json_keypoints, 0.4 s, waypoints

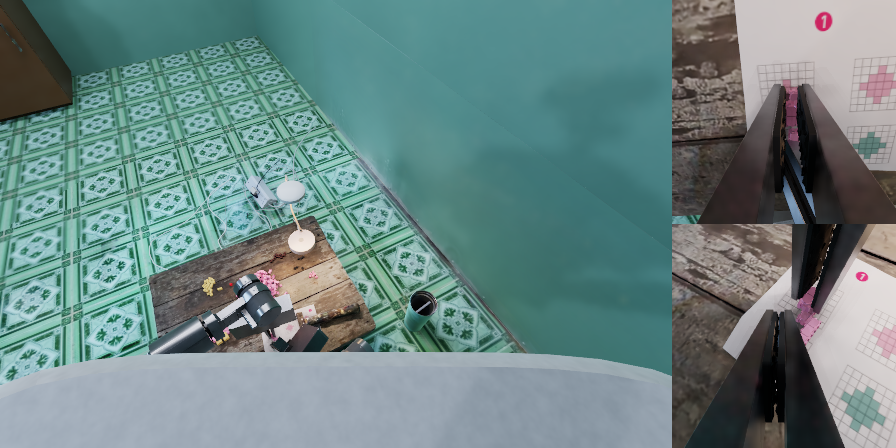R 332 187 21, 40 59 -71, 83 -56 0, 0. L 368 202 27, -1 0 -100, 34 -94 0, 6. Base. Camera 63 3 984, 60 1 -80, 0 -100 -1
{"right": {"points": [284.1, 116.9, 106.0, 323.3, 193.0, 21.3, 339.9, 181.8, 21.2]}, "left": {"points": [369.0, 202.1, 147.4, 372.5, 190.2, 27.4, 364.0, 214.3, 27.5]}, "base": [0.0, 0.0, 0.000]}

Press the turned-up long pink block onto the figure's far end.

{"right": {"points": [284.8, 117.1, 106.3, 324.0, 192.7, 21.2, 340.6, 181.5, 21.2]}, "left": {"points": [369.9, 203.4, 146.7, 372.7, 194.2, 26.7, 365.9, 213.0, 26.8]}, "base": [0.0, 0.0, -0.001]}
